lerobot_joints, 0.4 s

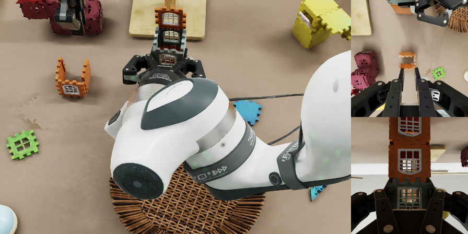R joints 6 25 45 -118 -107 120 -54, 567 35 112, 91 -7 -40, 7 100 0, 55. L joints 0 10 -25 -101 6 107 68, 562 188 194, -2 2 -100, -100 3 3, 22. Camera -7 2 867, 50 2 -86, 4 -100 0
{"right_j1.pos": 5.6, "right_j2.pos": 25.1, "right_j3.pos": 44.7, "right_j4.pos": -117.9, "right_j5.pos": -107.3, "right_j6.pos": 119.6, "right_j7.pos": -54.1, "right_grip.pos": 62, "left_j1.pos": 0.5, "left_j2.pos": 9.6, "left_j3.pos": -24.7, "left_j4.pos": -101.0, "left_j5.pos": 5.6, "left_j6.pos": 107.3, "left_j7.pos": 67.9, "left_grip.pos": 25}

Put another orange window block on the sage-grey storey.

{"right_j1.pos": 5.6, "right_j2.pos": 25.1, "right_j3.pos": 44.7, "right_j4.pos": -117.9, "right_j5.pos": -107.2, "right_j6.pos": 119.6, "right_j7.pos": -54.1, "right_grip.pos": 17, "left_j1.pos": 3.1, "left_j2.pos": 5.5, "left_j3.pos": -22.8, "left_j4.pos": -118.3, "left_j5.pos": 3.6, "left_j6.pos": 122.9, "left_j7.pos": 72.7, "left_grip.pos": 25}
